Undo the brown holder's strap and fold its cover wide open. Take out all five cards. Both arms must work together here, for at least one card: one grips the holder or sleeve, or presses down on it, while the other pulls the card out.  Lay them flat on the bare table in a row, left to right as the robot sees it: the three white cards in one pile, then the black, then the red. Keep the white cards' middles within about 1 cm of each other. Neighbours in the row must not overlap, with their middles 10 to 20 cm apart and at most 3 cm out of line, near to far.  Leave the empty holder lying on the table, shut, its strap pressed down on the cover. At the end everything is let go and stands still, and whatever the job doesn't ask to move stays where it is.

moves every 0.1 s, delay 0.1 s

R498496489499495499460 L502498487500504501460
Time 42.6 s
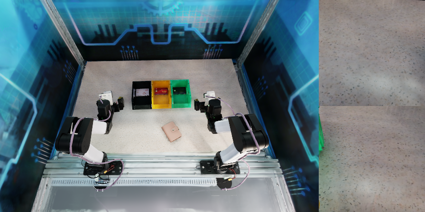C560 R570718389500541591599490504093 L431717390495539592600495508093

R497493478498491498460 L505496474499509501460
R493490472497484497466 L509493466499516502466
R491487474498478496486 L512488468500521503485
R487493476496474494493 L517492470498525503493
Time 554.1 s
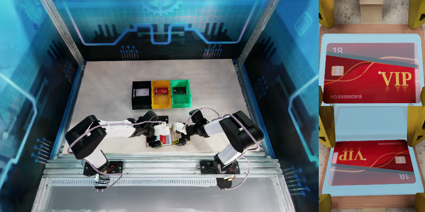C560 R518733334416554494493500600071 L503734333556583502506498400084

R502504498 L498508496499502503495
R502504499 L498508496499502503505
R502504499 L498508496499502503500
R502504498 L498508496499502503500
R502504498 L498508496499502503500
R502504499 L498508496499502503500
R502504498 L498508496499502503500
R502504498 L498508496499502503500
R502504498 L498508496499502503500
R502504498 L498508496499502503500
R502504498 L498508496499502503500
R502504499 L498508496499502503500
R502504498 L498508496499502503500
R502504498 L502503498500502500500
R502504498 L506497500501502498500
R502504499 L510492503502502495500
R502504498 L513486505504502493500
R502504498 L513487504504502493500
R502504499 L513487504504502493500
R502504498 L513487504504502493500
R502504498 L513487504504502493500
R502504498 L513487504503502493500
R502504498 L512487504503502493500
R502504498 L512487504503502493500
R502504498 L513487504504502493500
R502504498 L514485504504502492500
R502504498 L515483505505502491500
R502504498 L514483506505502491500
R502504499 L514483505504502492500
R502504498 L514483505504502492500
R502504498 L514483504504502492500
R502504498 L515483505504502492500
R502504498 L515483505504502492500
R502504498 L515483505504502492500
R502504499 L515483505505502492500
R502504499 L515483505505502491500
R502504498 L513484505504502492500
R502504498 L513484505504502492500
R502504498 L513484505504502492500
R502504498 L514484505504502492500
R502504498 L514484505504502492500
R502504498 L514484505504502492500
R502504498 L513484505504502492500
R502504498 L513484505504502492500
R502504498 L513484505504502492500
R502504498 L513484505504502492500
R502504499 L513484505504502492500
R502504498 L513484505504502492500
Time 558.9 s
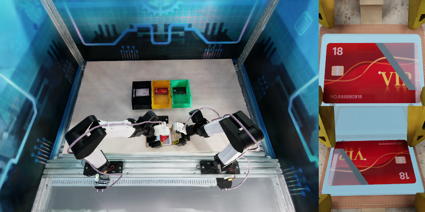C560 R518733334416554494493500600071 L503733333557582502506498400084

R502504499 L513485504504502493500
R502504498 L513485505504502493500
R502504498 L513486505503501493500
R502504498 L513486505503501493500
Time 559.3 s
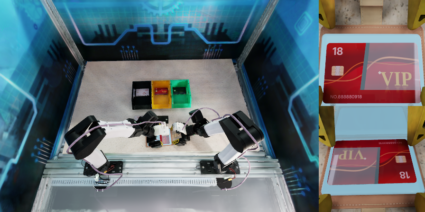C560 R518733334416554494493500600071 L503733333557582502506499400084

R502504498 L513486505503502493500
R502504498 L510488504503502496500
R502504498 L508491503502502498500
R502504498 L508490503
R502504498 L506492502501501500500
R502504498 L503494501500501503500
R502504498 L503495501500501503500
R502504498 L501497500499501505500
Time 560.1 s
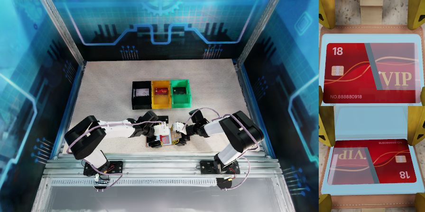C560 R518733334416554494493500600071 L503733333556583502506498400084

R502504499 L499500499498501507500
R502504498 L498501499498501507500
R502504498 L499501499499501506500
R502504498 L500502499499501505500
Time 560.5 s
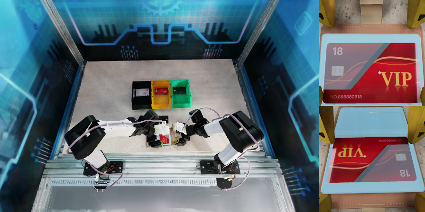C560 R518733334416553494493501600071 L503732333554584501506497400084

R502504498 L500502499499501504500
R502504498 L500502499499501504500
R502504498 L500502499499501504500
R502504498 L500502499499501504500
R502504498 L501502499499501504500
R502504498 L501502499500501504500
R502504498 L501502499500501504500
R502504498 L501502499499501504500
R502504498 L500502499499501504500
R502504498 L500502499499501504500
R502504498 L501502499499501504500
R502504498 L501502499499501504500
R502504498 L501501500500501504500
R502504498 L501502500500501504500
R502504498 L501502499499501504500
R502504498 L501502499499501504500
R502504498 L501502499499501504500
R502504498 L501502499500501504500
R502504498 L501502499500501503500
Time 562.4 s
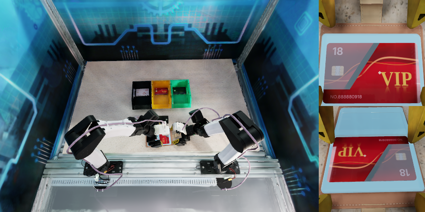C560 R518733334416553494493501600071 L503732333553585501506497400084

R502504498 L500503499499501503500
R502504498 L500503499
R502504498 L501503499
R502504498 L501503499
R502498498 L500503500
R502492498 L500503500500500503500
R501485498 L500503501500500503500
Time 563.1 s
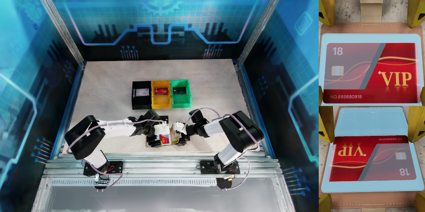C560 R518733334416554494494501600071 L503732332553585501506497400084

R500480499 L499503502500500503500
R498479501 L500503503501500503500
R489479506505498506500 L500503503501500503500
R484481509507498510500 L500503503501500503500
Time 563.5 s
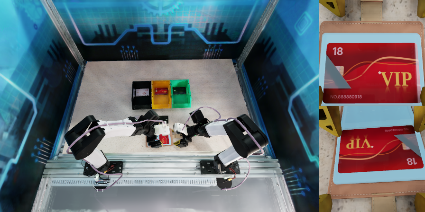C560 R520732332419558492496507600071 L503732332553585501506497400084

R480481511509497513500 L500503503501500503500
R479482511510497514500 L500503503501500503500
R478483508510495515500 L500503503
R481482505510495514500 L499502502
